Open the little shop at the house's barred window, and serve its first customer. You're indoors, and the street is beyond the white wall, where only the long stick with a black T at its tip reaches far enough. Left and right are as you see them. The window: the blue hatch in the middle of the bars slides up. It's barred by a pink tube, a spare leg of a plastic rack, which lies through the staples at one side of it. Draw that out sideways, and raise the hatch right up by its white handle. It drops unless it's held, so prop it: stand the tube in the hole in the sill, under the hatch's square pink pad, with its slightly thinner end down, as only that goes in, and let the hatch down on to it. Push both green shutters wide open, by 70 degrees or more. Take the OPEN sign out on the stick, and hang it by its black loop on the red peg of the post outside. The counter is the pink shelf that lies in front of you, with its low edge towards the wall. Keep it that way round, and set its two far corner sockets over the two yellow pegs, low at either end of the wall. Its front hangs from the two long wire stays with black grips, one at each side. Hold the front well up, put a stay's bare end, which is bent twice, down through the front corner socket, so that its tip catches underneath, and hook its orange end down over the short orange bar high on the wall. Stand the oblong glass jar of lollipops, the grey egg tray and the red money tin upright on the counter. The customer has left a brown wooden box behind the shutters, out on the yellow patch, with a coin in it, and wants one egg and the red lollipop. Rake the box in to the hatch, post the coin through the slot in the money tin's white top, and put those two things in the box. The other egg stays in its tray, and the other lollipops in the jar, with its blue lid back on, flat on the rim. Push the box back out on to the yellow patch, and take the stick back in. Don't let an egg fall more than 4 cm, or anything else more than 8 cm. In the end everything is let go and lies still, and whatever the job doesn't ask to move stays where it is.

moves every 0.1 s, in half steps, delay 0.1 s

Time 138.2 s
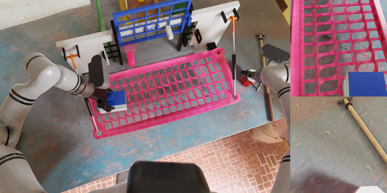C573 R618736343519592534589499454065e598640267 L468702307538592502514496401064e407643266

R502508504
R500508504
R500508504
R498504504
hold
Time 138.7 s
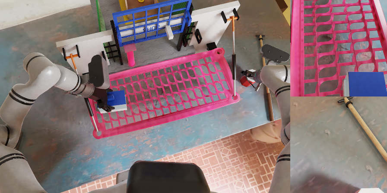C573 R619738344519592534589499454065e596641268 L468702307538592502514496401064e407643266

hold
hold
R500500500502500500460
R500500500502500500460
R506500498500498500460
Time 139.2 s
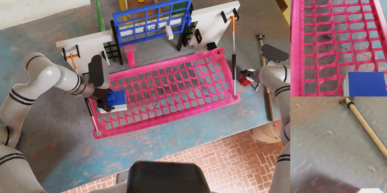C573 R617738345518592535589501454056e596641268 L468702307538592502514496401064e407643266

R508500497498500498460
R504500498498502500460
hold
hold
hold
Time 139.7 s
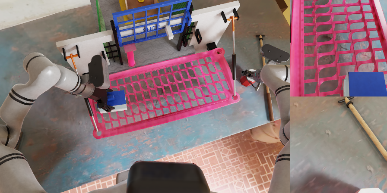C573 R618738344518592534589500454056e595641268 L468702307538592502514496401064e407643266

hold
R500474500 L490476499
R500448498 L480452501
R499416484 L477420484497492490500
R494402466 L478402466489486481500
R482394449500498494490 L480398444482480473500
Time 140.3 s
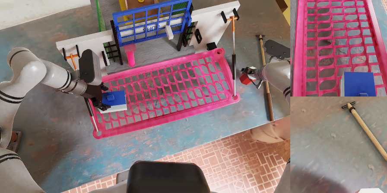C573 R614726342516593534588502453056e603633264 L466690305543590502517493402064e403638264

R477394436500500494490 L487398431478476466500
R469396430500498494490 L453428424480470474500
R469394432502498494490 L421458426479464484500
R465394433 L392496434480460499500
R459394435 L384518441483462507500
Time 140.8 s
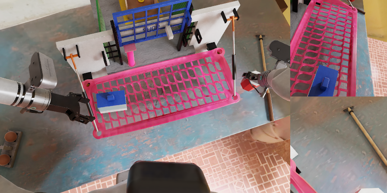C573 R603701326517592534589501454056e614612254 L454671289561579502538472412064e391635247

R455396435 L379536449485464515500
R453396434e498440470 L381542455485466517500
R448398436e492446475 L380548461487468519500
R444400438500498498490 L380550463489470519500
R427410457500492498490 L382552463488470521500
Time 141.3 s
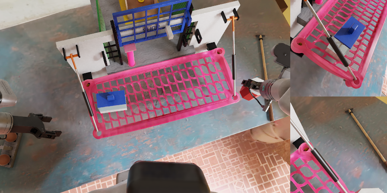C573 R589676309517592534589501454056e614597248 L425680278549587509565470431064e385632225

R414420476500488498490 L384554464488470521500
R420484528500482500490 L384554468488470521500
R436542576502480500490 L384554470488470521500
R463580596500482498490 L384556470488472523500
R473586598500484500490 L384556468488472523500
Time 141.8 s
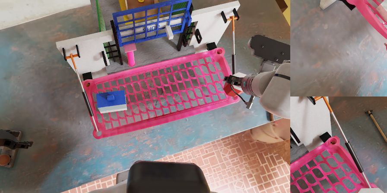C573 R573669311514592536593500463056e607594256 L398692271532594510584477450064e385631215

R483592597500486500490e474582554 L384554468490472521500
R485594595500486500490e470584548 L386554468490472521500
R485598593500488500490 L388556468488472521500
R483596593500488500490 L388556470488472521500
R487574571500490500490 L413542480493480518500
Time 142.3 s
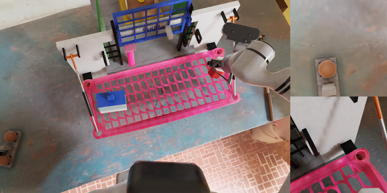C573 R567693338509592537598500478056e598614270 L366707262508600505597493477064e386632213

R488552551502494500490 L439530486495486512500
R494524528 L472516494498494506500
R499508510 L492508499
R504500504 L502504502
R506498504
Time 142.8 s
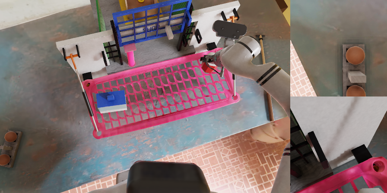C573 R565702347506592538598501482056e592621274 L355711259501600502599500485064e386633215

R506498504
R506498504
R506498504
R506498504
R506498504
R504500502
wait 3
